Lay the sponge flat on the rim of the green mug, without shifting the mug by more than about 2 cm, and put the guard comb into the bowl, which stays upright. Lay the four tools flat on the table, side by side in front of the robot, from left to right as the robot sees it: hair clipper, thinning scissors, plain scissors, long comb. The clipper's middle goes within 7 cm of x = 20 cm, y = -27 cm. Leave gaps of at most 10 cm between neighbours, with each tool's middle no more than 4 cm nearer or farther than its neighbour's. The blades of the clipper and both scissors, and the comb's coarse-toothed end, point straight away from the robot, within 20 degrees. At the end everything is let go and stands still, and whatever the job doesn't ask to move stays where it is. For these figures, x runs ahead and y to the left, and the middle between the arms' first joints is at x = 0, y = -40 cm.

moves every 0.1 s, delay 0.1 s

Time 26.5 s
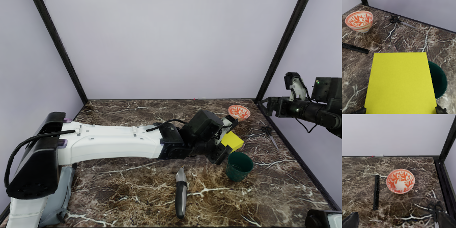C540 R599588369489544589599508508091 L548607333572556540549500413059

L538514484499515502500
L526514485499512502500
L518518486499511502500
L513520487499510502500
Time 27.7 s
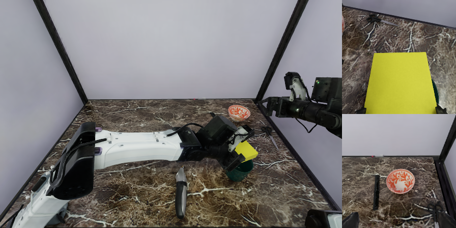C540 R599588369489544589599508508091 L559615330576559529535501406059

L507515493500504498500
L507515493500503498500
L506515493500503499500
L506512494500503499500
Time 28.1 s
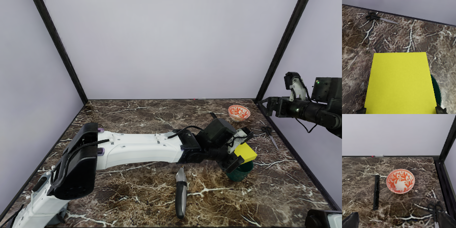C540 R599588369489544589599508508091 L559617330576559528535501406059

L506510494500503498500
L506509494500503498500
L506510493500503498500
L506509494500503499500
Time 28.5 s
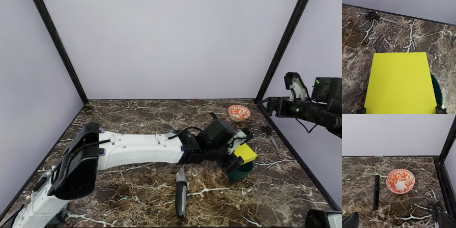C540 R599588369489544589599508508091 L559618330576558528535501406059

L505508494499503499500
L504506494
L503502496
L502498498
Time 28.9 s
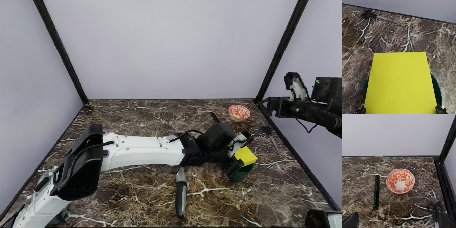C540 R599588369489544589599508508091 L560621328577558526533500405059

hold
hold
hold
hold
L500499501501500500527
